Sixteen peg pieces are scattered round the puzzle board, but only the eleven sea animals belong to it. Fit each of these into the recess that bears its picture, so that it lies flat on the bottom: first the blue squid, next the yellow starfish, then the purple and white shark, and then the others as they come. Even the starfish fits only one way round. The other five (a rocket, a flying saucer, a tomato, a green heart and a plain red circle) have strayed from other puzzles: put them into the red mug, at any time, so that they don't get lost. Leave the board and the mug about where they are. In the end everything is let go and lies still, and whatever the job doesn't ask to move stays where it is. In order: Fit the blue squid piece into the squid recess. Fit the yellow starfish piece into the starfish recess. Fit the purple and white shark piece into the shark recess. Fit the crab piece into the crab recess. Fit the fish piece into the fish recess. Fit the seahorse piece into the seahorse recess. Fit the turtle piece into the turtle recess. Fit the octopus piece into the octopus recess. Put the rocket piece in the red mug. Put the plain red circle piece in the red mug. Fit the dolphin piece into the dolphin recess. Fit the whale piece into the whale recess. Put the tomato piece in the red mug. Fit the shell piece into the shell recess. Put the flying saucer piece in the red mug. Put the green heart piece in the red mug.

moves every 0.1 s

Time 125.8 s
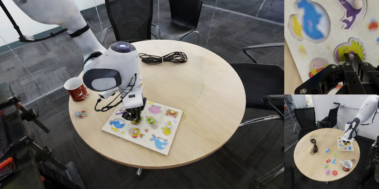C547 R481647346499600498560502580012e421487329

R494500496
R494500496
R494500496
R494500496
R494500496
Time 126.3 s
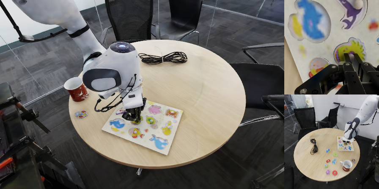C547 R481647346499600498560502580012e421487329

R494500496
R494500496
R494500496
R495500497
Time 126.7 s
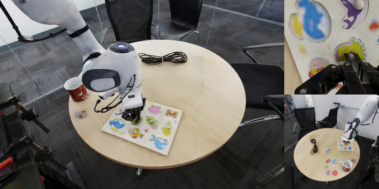C547 R481647345500600498559502581012e421487329

R495500498
R496500498
R496500498
R497500498
R497500499
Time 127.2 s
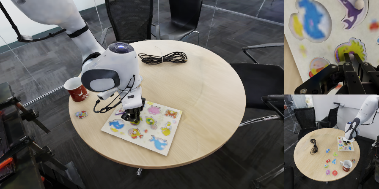C547 R481647345499600498559502581012e421487329

R497500499
R498500499
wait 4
R500500497
R501500494
R501500492
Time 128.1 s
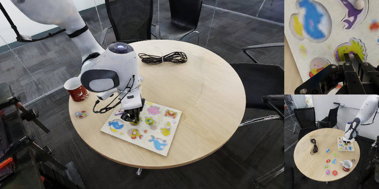C547 R480647344499600498559502581012e421487329

R502500491
R503500491
R503500492
R503500494
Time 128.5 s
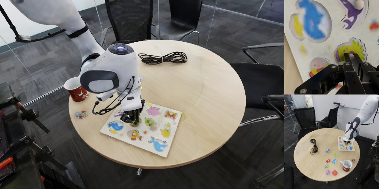C547 R480647343498600498559503581012e421486329

R503500496
R503500497
R504500498
R503500498
R503500498
R503500499500501500518
R503499499500501500518
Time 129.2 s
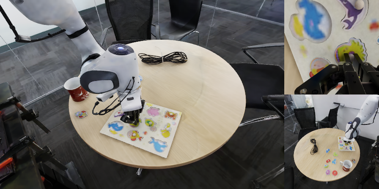C547 R480647342498600497559503581017e422486328

R503496499500500500518
R505491502501500500509
R506483504
R506474505
